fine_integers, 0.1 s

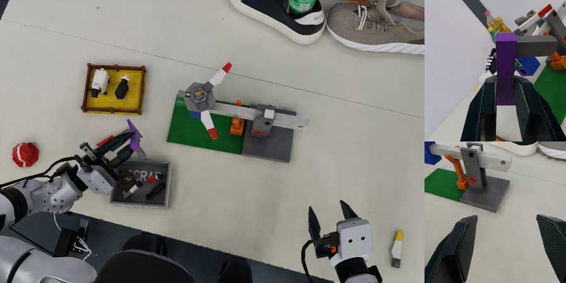R 247 -226 151, 83 43 -36, 46 -89 -1, 54. L 277 152 148, 78 -61 13, -39 -64 -66, 14. Camera 79 -60 947, 28 8 -96, 27 -96 0
24744,-22634,15068,-23225,-5495,-15852,5380,27711,15196,14779,-15702,13094,-23232,1435

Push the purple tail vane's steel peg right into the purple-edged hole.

24743,-22634,15068,-23217,-5491,-15848,5412,29114,14472,13031,-18118,10683,-23006,0
